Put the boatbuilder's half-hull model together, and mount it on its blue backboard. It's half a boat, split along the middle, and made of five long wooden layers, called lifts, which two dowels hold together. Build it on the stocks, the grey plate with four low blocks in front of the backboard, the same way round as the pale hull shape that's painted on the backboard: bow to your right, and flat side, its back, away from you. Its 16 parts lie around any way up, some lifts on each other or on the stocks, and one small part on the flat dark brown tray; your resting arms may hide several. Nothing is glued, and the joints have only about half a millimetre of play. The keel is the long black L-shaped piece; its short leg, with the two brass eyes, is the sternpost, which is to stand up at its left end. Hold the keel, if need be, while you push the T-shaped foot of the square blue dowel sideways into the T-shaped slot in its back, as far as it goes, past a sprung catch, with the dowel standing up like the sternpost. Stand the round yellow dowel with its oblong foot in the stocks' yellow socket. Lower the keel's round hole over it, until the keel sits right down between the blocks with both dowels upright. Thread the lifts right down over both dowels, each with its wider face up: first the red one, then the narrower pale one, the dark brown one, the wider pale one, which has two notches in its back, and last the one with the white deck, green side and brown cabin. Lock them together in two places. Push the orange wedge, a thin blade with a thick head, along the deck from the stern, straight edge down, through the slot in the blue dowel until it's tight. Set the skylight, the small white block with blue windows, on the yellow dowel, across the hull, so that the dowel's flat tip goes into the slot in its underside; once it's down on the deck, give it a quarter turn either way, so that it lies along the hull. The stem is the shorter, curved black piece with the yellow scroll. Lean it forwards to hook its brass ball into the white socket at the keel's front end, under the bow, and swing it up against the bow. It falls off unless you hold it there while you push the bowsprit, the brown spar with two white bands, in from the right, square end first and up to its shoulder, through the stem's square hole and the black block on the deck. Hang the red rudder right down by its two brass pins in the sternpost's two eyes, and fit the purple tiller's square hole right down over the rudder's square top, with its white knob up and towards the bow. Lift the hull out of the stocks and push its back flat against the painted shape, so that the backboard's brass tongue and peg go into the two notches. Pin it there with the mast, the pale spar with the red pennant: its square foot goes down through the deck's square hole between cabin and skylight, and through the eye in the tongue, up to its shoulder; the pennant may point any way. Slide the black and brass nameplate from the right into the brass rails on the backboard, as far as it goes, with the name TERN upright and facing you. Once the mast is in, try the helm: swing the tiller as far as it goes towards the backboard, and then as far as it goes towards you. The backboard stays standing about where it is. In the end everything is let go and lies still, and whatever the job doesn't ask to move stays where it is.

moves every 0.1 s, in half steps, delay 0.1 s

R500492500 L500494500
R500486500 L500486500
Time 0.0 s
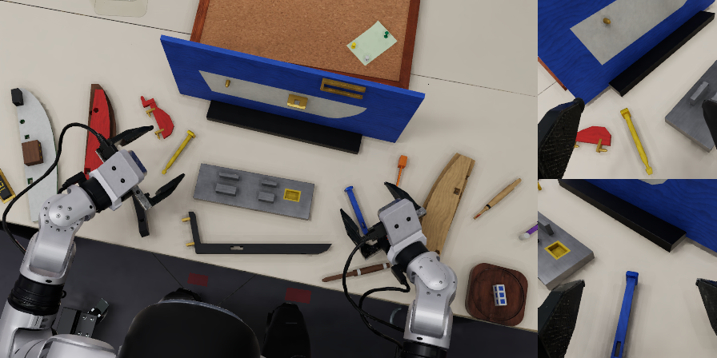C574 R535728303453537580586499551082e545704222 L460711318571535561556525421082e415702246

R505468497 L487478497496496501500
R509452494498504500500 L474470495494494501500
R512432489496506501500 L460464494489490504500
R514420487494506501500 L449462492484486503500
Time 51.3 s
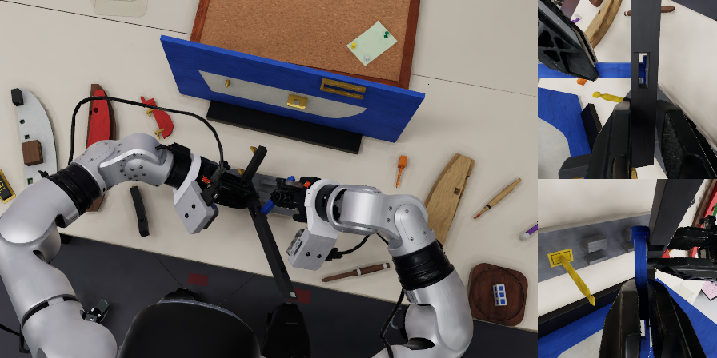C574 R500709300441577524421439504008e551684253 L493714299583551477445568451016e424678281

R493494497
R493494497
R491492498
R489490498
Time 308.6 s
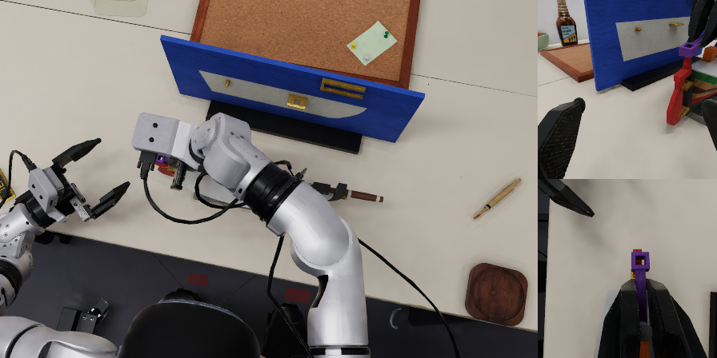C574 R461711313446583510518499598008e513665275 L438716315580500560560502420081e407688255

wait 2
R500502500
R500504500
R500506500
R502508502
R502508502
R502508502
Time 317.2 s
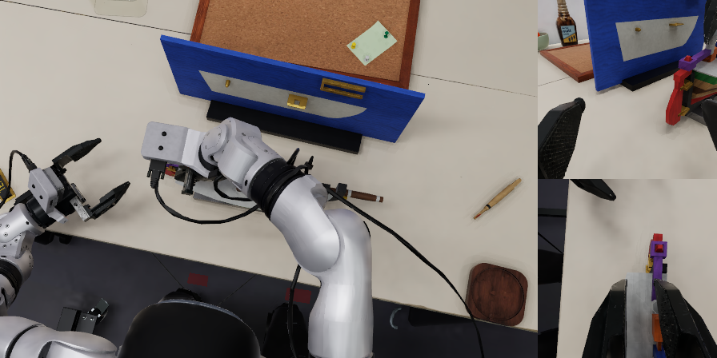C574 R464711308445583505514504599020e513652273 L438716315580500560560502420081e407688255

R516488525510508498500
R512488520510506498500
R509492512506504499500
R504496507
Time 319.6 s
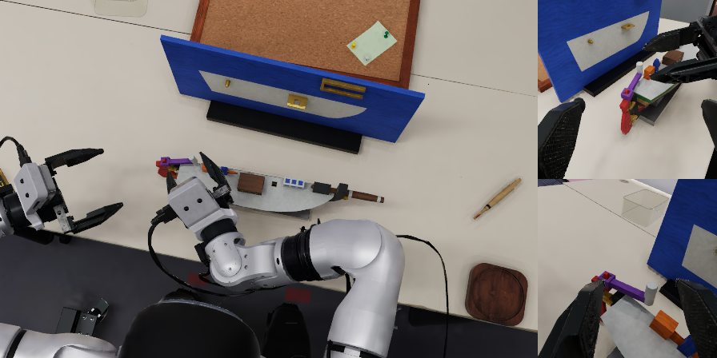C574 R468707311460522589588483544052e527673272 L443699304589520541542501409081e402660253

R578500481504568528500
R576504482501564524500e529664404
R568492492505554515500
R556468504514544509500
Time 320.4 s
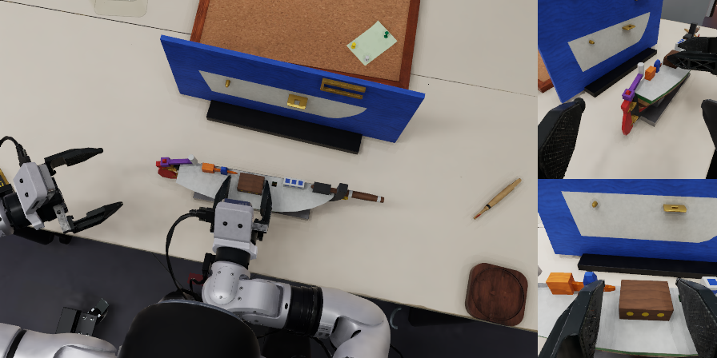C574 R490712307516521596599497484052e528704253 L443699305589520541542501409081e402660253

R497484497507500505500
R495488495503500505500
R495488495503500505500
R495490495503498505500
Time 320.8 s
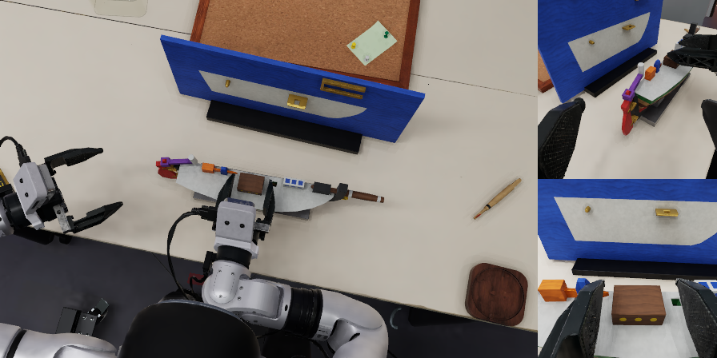C574 R491711307518520596598498482052e528705252 L443699305589520541542501409081e402660253

R495492497
R496494499
R498496498
hold
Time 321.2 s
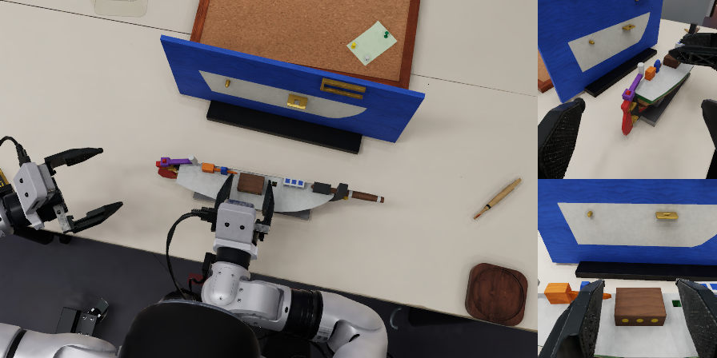C574 R491710307518519597598500482052e528705251 L443699305589520541542501409081e402660253

hold
hold
hold
R500510500
R500516502
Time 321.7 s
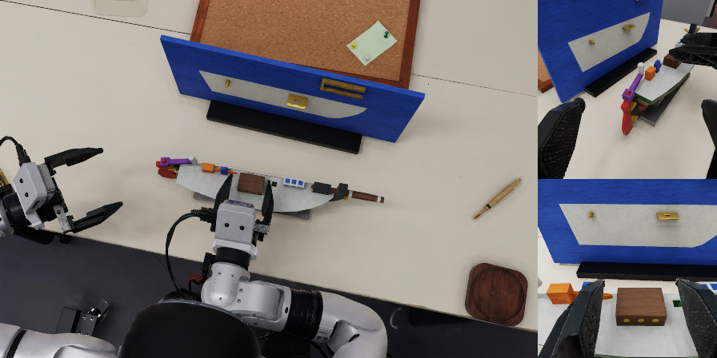C574 R491710307517519597598500482052e528705251 L443699305589520541542501409081e402660253

R501520504500502500500
R500520502e488520472
R500520502e487522466
R503514505
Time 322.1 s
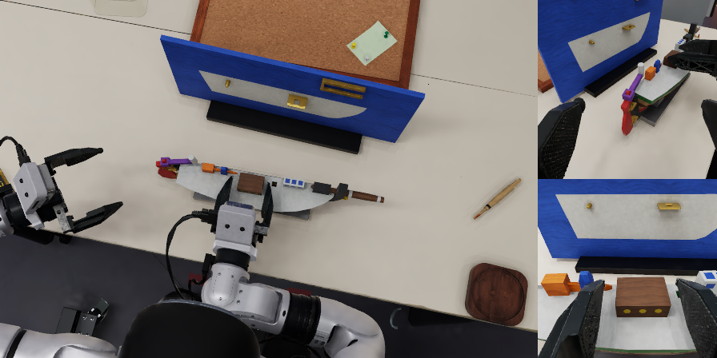C574 R490714306518520596598501482052e527707249 L443699305589520541542501409081e402660253

R504508509
R499506504
R500504502e493508487
Re493508487
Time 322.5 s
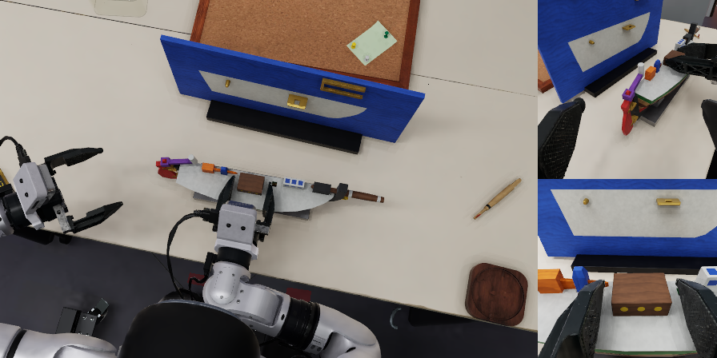C574 R491715307518519596598500481052e526709246 L443699305589520541542501409081e402660253

hold
R498496500502498500460
R496500499500498502460
R496500499500500502461
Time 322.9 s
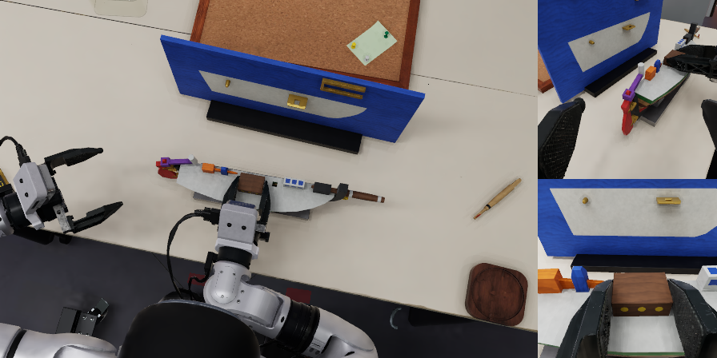C574 R491715308518519596598500481039e525709244 L443699305589520541542501409081e402660253

R498500498500500500462
R498500498500500500462
R498500498500500500462
hold
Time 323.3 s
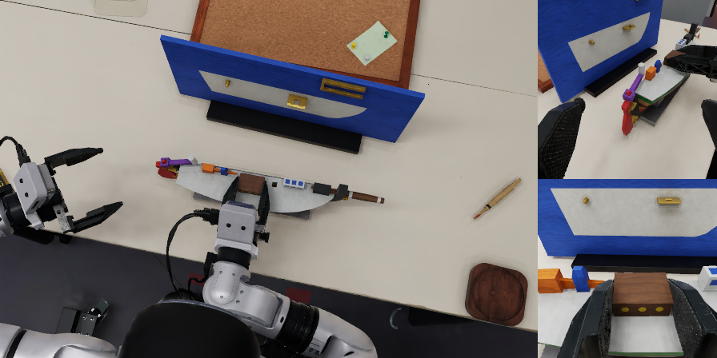C574 R491715307519519596598500481038e525709244 L443699305589520541542501409081e402660253

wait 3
R500498500 L502498530500496500500
R500496500 L507496560500492500500
R500494500 L508498578498488502500
R500492500e490508484 L509500580495486505500
R500488502e488510480 L507496582495484507500
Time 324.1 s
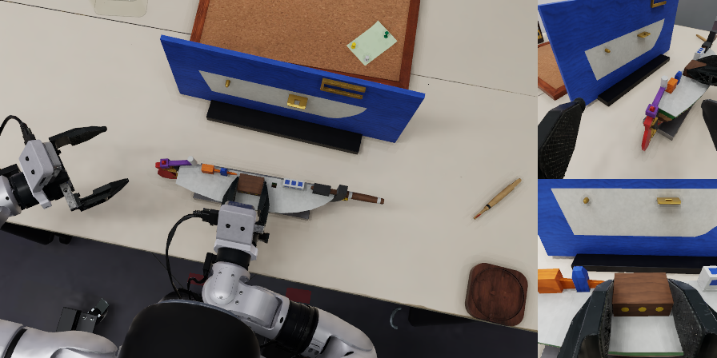C574 R491715307519519596598500481038e525710244 L444697314587519545546501411081e403664256

R500484502 L507494582493484508500
R501480504 L507492582493482508500
R500476502 L507490582493482508500
R500474502e488504490 L507492580495482507500
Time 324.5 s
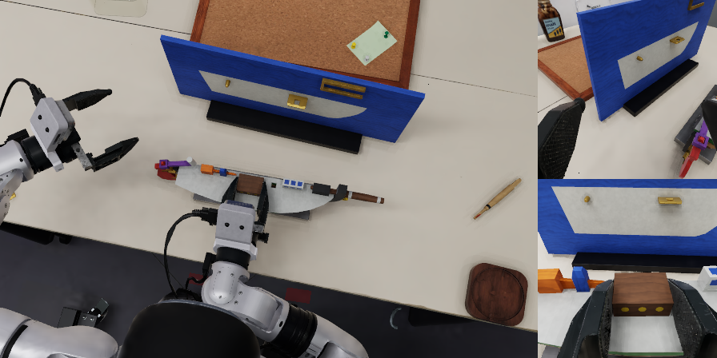C574 R491714307518520596598499481038e523711242 L446695328582523553554500416081e404668261

R498468502e484506491 L503496553497488505500
R501460504 L499502525497492503500
R506454519 L497498507
R509452533 L503494505
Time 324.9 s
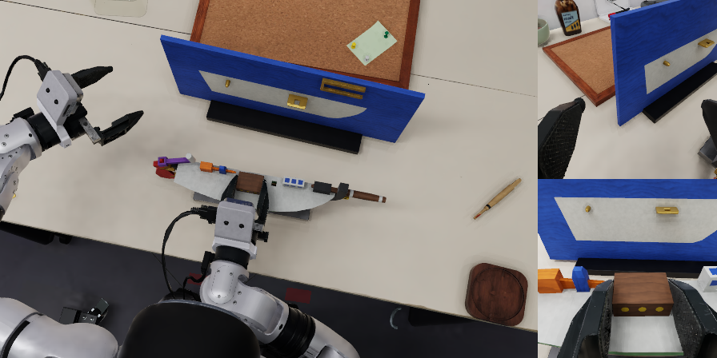C574 R491710307519520596598499481038e521711241 L446695336577527558560499420081e407670265

R513466550501502504490 L505492503
R517482560e485490528 L505490503
R520496565498504502490e487488527 L505492503
R522494563 L505494503
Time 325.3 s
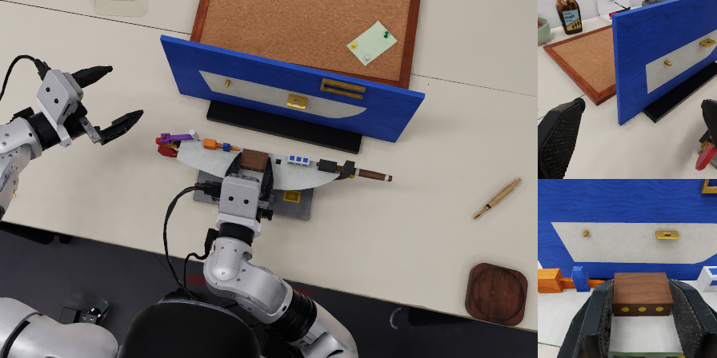C574 R493706315519521596598500481038e519709246 L447695337577527558560499420081e407670265

R521488549504506499490 L502496502
R515488540505504503490
R509488535505504503490
R509484533505504503490
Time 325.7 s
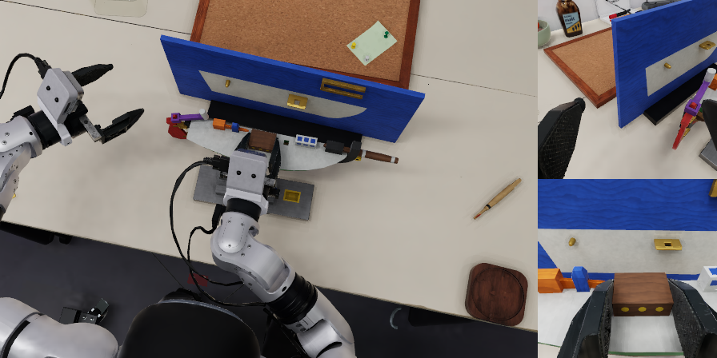C574 R496707323522522595598498478038e518708250 L447694337577526558560500420081e407670265

R506484529
R505484522
R504484520
R504482520505500503490
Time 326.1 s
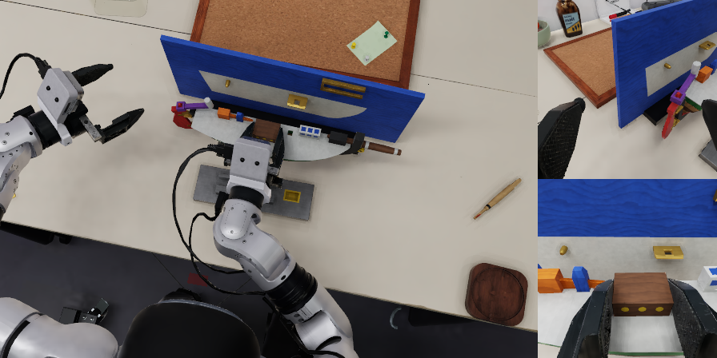C574 R497708327523523595597498476038e518706252 L447694337577526558560500420081e407670265

R503480524507500503490
R503482524505500503490
R501484516505500503490
R500482510505500505490
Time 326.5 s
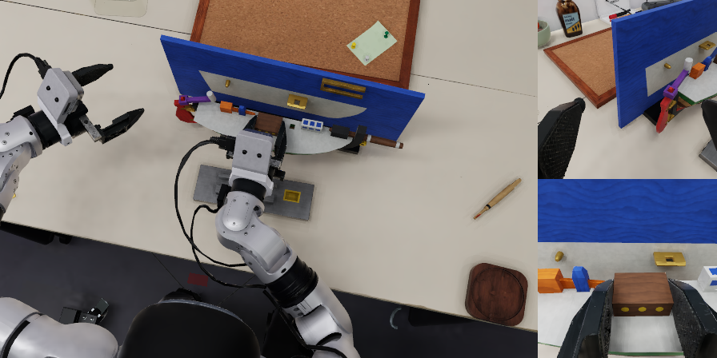C574 R498708329524523594597498476038e518705253 L447694337577526558560500420081e407670265

R497482507507500505490
R497482507507500505490
R497482507507500503490
R497482507507500503490
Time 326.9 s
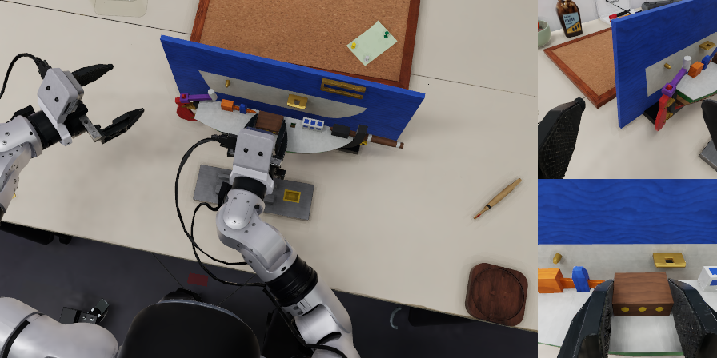C574 R498708330524523594597499476038e517705254 L447694337577526558560500420081e407670265

R497484505
R498490502
R500494502
R500496502
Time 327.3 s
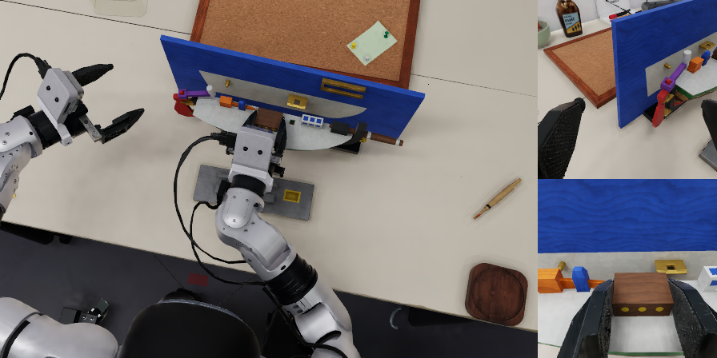C574 R498706330524521595597500476038e517705254 L447694337577526558560500420081e407670265

hold
hold
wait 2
R503500505
R504498509498498498490
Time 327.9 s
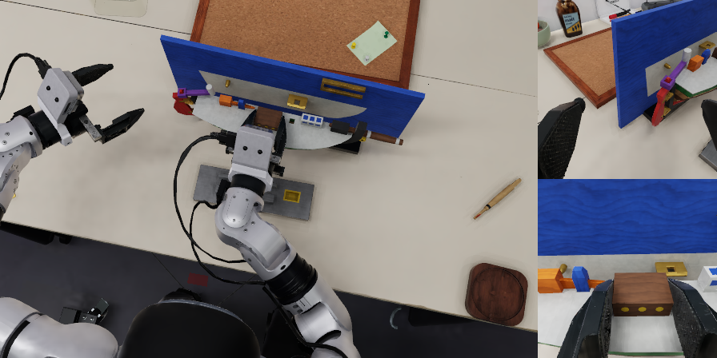C574 R498705331524520595597500476038e517705254 L447694337577526558560500420081e407670265

R505498513
R505500513
R503504512
R504504509
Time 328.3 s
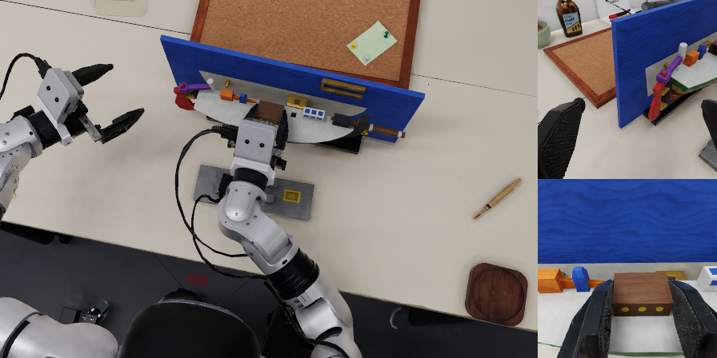C574 R498704333523520595597500476038e518704256 L447694337577526558560500420081e407670265

R501504506
R500504502
hold
hold
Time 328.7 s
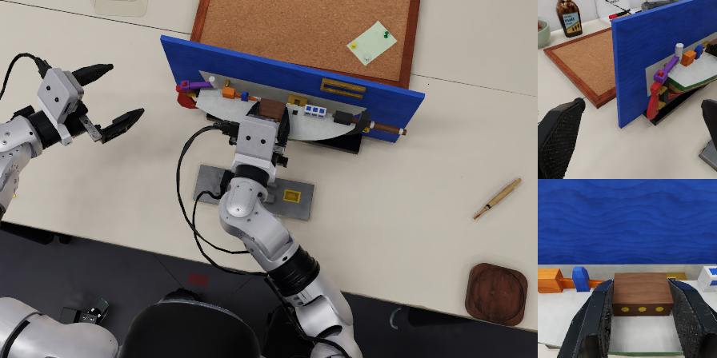C574 R499705334523521595597499476038e518703256 L447694337577526558560500420081e407670265

hold
R498500500
R498500502502502502490
R499500504
R499500506
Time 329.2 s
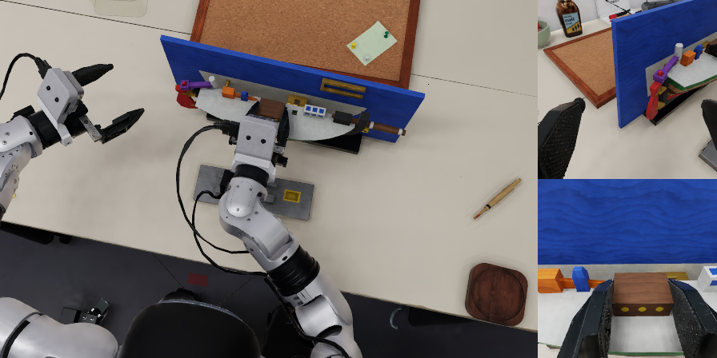C574 R499705334523521595597500476038e518703256 L447694337577526558560500420081e407670265

R502498508
R502498508
R504498507
R504498509
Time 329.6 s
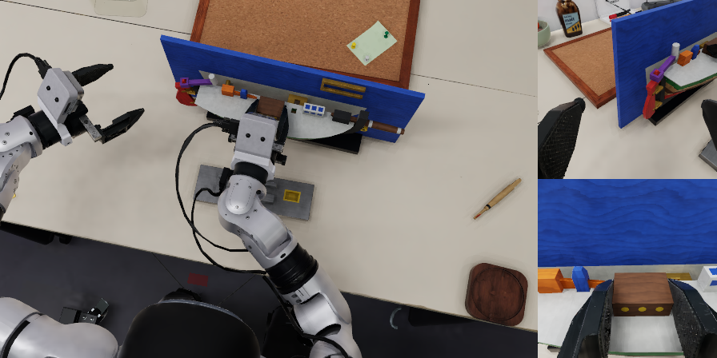C574 R499705335524521595597501476038e517703257 L447694337577526558560500420081e407670265

R504498509
R504500511
R503500512
R503500512
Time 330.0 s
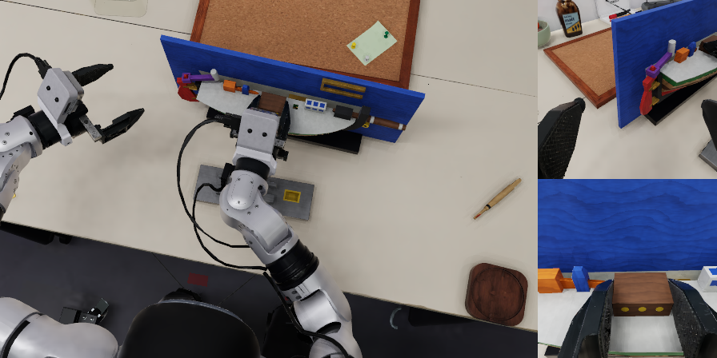C574 R499705337524521595597501476038e517702258 L447694337577526558560500420081e407670265

R502500510
R502500508
R502500508
R502500508
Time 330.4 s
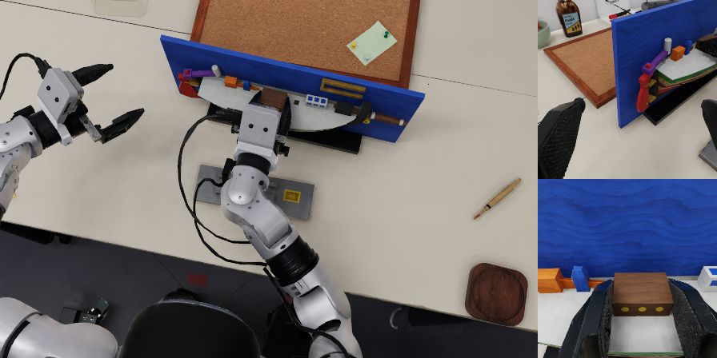C574 R500705338524521595597501476038e517701259 L447694337577526558560500420081e407670265

R502502508
R502500508
R501500506
R500500500
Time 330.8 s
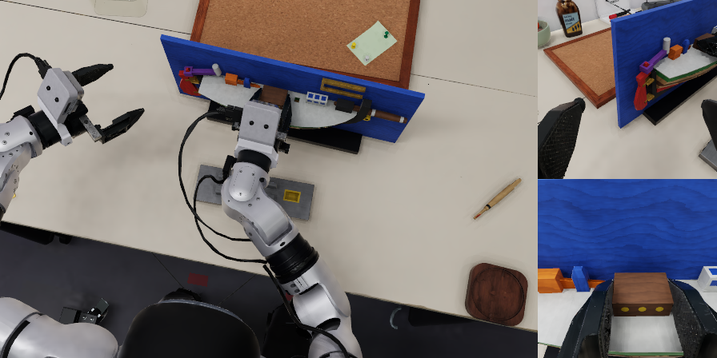C574 R500705339524520595597501476038e517701259 L447694337577526558560500420081e407670265

R500500500
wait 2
R500500500500500500516
R500500500500500500516
R500500500500500500514
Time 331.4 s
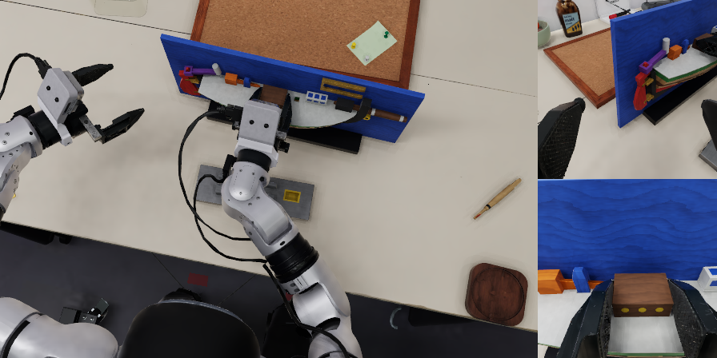C574 R500704340524520595597502476045e517701259 L447694337577526558560500420081e407670265

R502510498
R502512498
R502510498
R502508498
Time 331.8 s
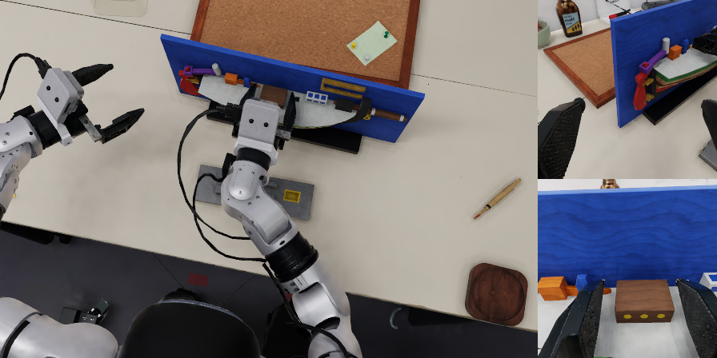C574 R499704340523519595597502476053e516700260 L447694337577526558560500420081e407670265

R502508498
R502504500
R498500492
R497498486
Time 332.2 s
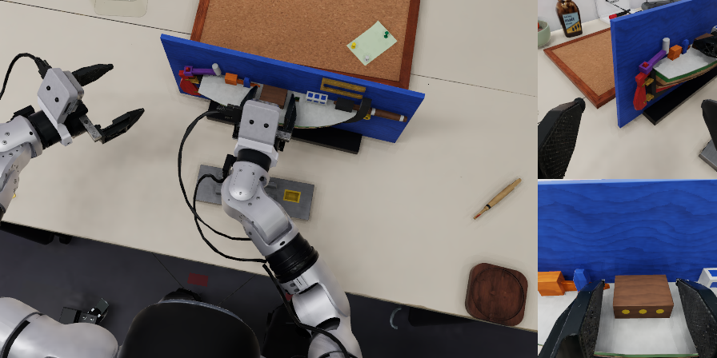C574 R500705340523520595597501476053e517701259 L447694337577526558560500420081e407670265

R493494477
R493492475
R493492477
R494494483
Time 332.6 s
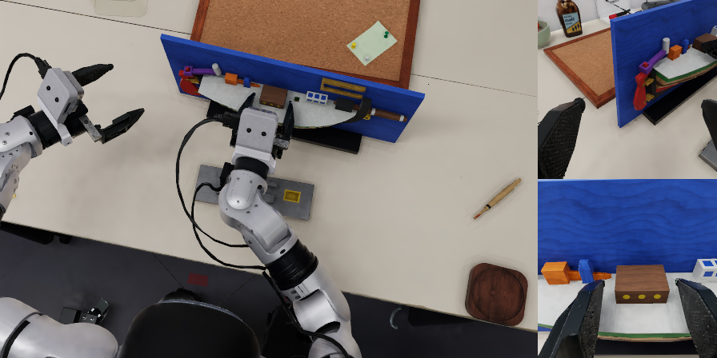C574 R499704336523520595597501476053e517702258 L447694337577526558560500420081e407670265

R494496483
R494496483
R494496483
R494496483
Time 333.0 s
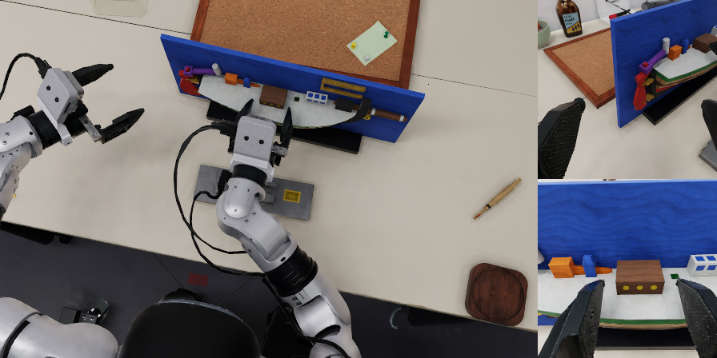C574 R498703333524519595597501476053e517703256 L447694337577526558560500420081e407670265

R495500487
R496502493
R497502497
hold
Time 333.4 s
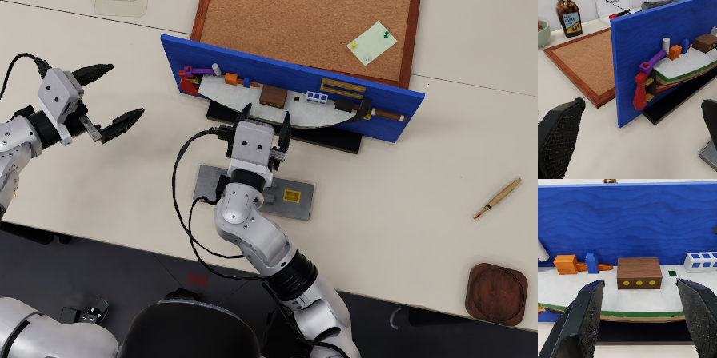C574 R498702332524519595597501476053e517704256 L447694337577526558560500420081e407670265

hold
R498504498
hold
hold
